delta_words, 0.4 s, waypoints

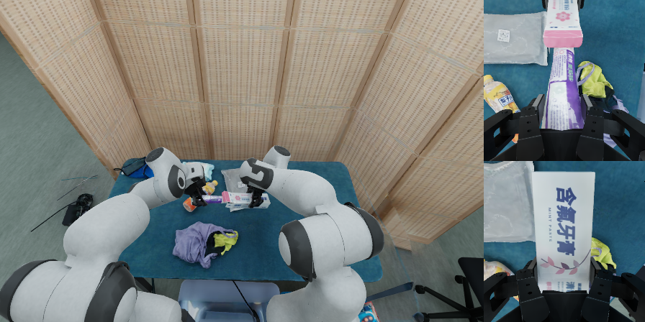R 50 963 601, -34 94 -8, 22 0 -98, 55. L -152 881 556, 38 92 8, 22 0 -98, 43. Camera 1146, 1 75 66, 100 -1 0

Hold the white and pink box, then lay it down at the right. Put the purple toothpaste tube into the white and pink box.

R right 0 tipaway 0 close 40 L right 8 down 12 away 1 tipaway 0 close 39
